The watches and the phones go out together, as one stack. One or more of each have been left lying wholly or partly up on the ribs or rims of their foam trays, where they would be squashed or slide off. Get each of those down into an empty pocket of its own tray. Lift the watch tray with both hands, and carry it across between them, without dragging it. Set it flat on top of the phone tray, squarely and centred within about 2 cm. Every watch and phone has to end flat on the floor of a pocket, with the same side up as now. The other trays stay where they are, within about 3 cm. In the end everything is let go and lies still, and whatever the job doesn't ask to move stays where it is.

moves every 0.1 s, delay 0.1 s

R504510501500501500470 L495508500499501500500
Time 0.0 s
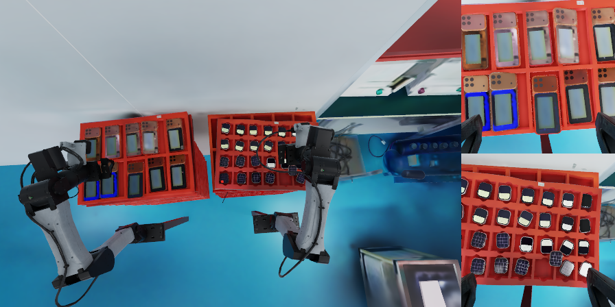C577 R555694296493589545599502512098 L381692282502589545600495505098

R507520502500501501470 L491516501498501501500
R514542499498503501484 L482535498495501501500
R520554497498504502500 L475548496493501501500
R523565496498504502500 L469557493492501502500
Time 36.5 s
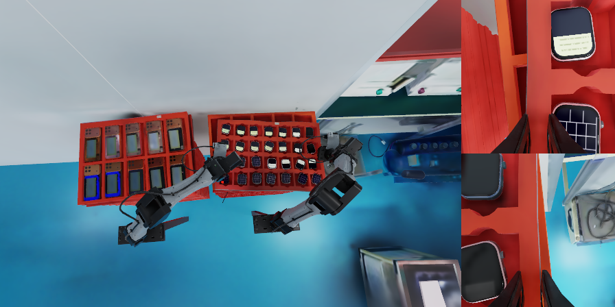C577 R611768312492589544600509500018 L484757298496590543600506496018

R476375509510505489490 L479401511512502483490
R465379512512506488490 L470406514514503482490
R448408513512506491490 L454419511514502485490
R438432513512506494490 L445428510514502487490
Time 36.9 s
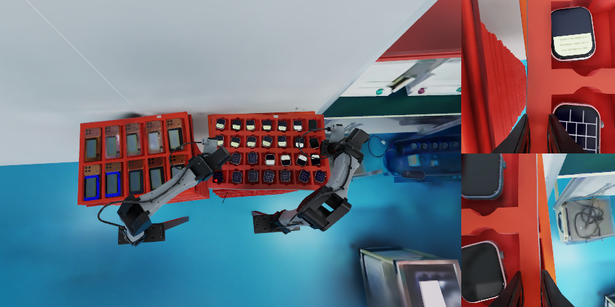C577 R603740313500589546600500500018 L475740299504590544600497496018

R433449517515507495490 L438440507514503490490
R431459520517508496490 L435448506514504491490
R431460522519508496490 L435453507515505491490
R433457526522509497490 L437454509517506492490
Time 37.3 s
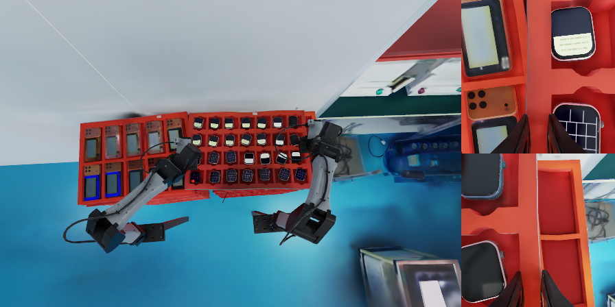C577 R577734314500589545600499502018 L449735297504590543600496498018

R433455527523510498490 L438453511518507492490
R431454528524510499490 L438453512519508493490
R429452528524510501490 L438454513519509494490
R429450529525510502490 L439454513520510495490
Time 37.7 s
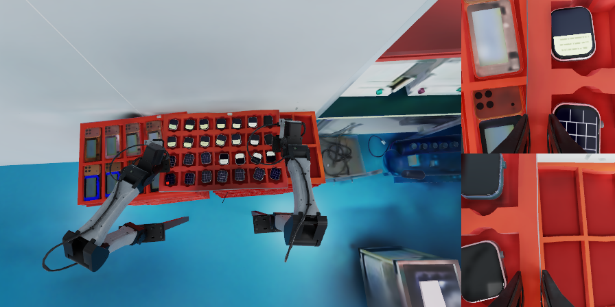C577 R549733315498589545600500505018 L422734295503590544600497500018

R429452526523509502490 L439455514521511496490
R428454527521508502490 L437456514521511497490
R427457526519507502490 L434456514521511499490
R428461522517507502490 L432455514521511501490
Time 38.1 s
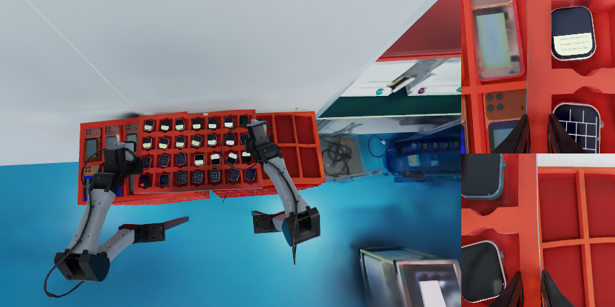C577 R522732315497588547600500506018 L395733293502589545600496502018

R429462519516507502490 L431455512520511503490
R429463517515506502490 L430454512519510504490
R430463516514506501490 L430456512518510504490
R431463517514506501490 L430457512517509504490
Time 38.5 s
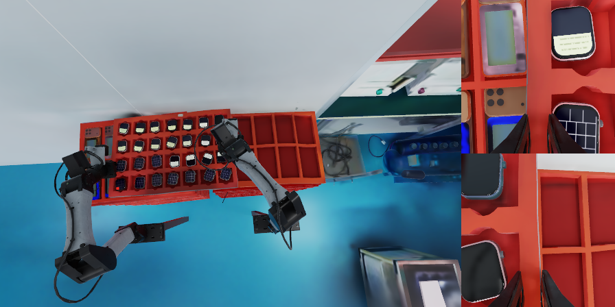C577 R495732315496588547600500509018 L369733289502589545600496505018

R431462516515506501490 L428457512517508504490
R432462515514505501490 L427457513517508505490
R437463516515505502490 L431458514517507506490
R442464517516504502490 L436460514517505506490
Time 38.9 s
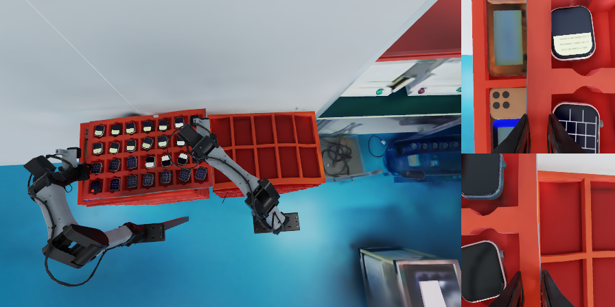C577 R468732316495589546599500512018 L343733287501589545600495508018

R454467518516504504490 L447463518518505508490
R462468519517504506490 L453465521519505510490
R471475523519505508490 L466476523519505510490
R474480526520505511490 L473484525519505511490
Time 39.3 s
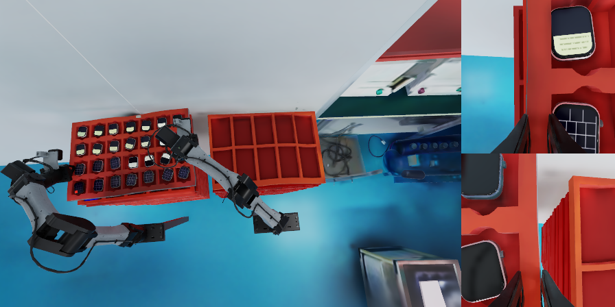C577 R451735317493588547599500514018 L326736286499589546599496509018

R482484526520505510490 L481488525519505510490
R486488524518504509490 L486492523517504509490
R490483522517505509490 L488487521516504509490
R493476521517505508490 L490480520516504508490
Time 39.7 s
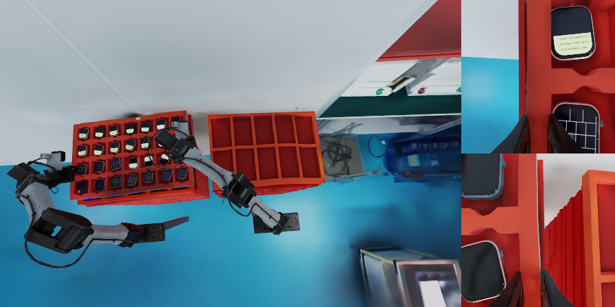C577 R448744318493587549599501514018 L323745287499588547599496510018

R493472520517505508490 L491476520516504508490
R495471519516505507490 L492475520515504507490
R499477512511504504490 L497481513511504504490
R502486506507503501490 L500488507506503501490
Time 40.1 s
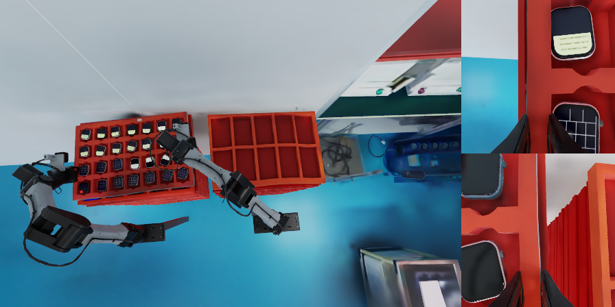C577 R447749318492587550599501514018 L323748287498588548599497510018

R503497501503502499490 L502495502503502500490
R505507496499501497490 L504503496499501498490
R506507496 L504502497
R505506496 L504502497
R505506496 L504502497
R505506497 L504502497
R506506497 L504502497
R506506497 L504502497
R505506497 L504502497
R505505497 L503500498
